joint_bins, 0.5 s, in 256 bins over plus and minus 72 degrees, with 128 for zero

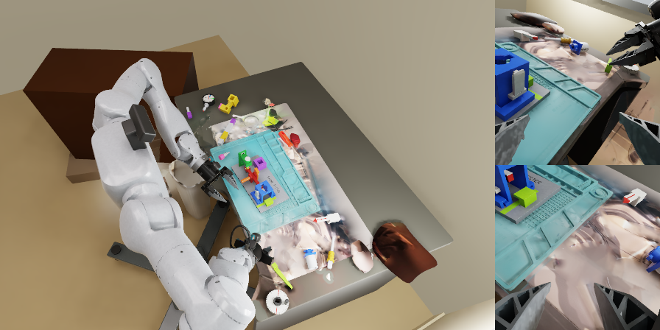R joints 58 -21 -122 -134 66 -14 -28, 296 -252 69, 67 27 -70, 51 -85 16, 38. L joints 27 -29 32 -123 -64 -15 9, 269 -19 80, 38 -84 -39, -83 -49 26, 82. Camera 68 -577 1118, 26 51 -82, 89 -45 0

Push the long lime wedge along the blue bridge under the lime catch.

126 136 109 136 119 96 117 116 128 128 128 128 128 128 128 255
